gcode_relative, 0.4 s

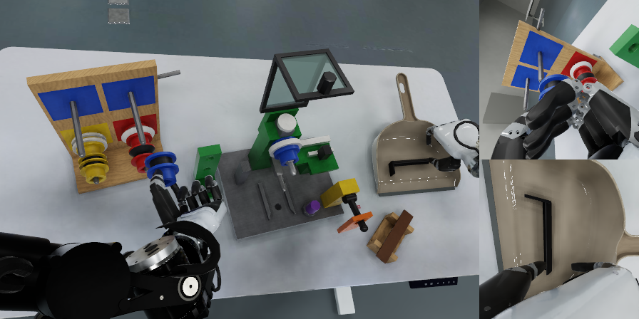R 475 -429 67, 25 6 -97, 96 10 25, 31, tips -34 98 197, -38 153 215, -44 110 161, -64 116 153, -85 122 146. L 348 201 212, 77 52 -38, -7 -52 -85, 35, tips 40 105 193, 43 174 206, 46 120 151, 68 124 144, 89 128 137. Camera 146 195 762, 39 -19 -90, -7 -98 18

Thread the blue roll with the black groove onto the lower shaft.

T1 G91 G1 X0.0 Y0.0 Z0.0 A0.0 B0.0 C0.0 S32.3
T2 G91 G1 X18.4 Y-85.6 Z-56.5 A-12.8 B-3.5 C-2.7 S19.2
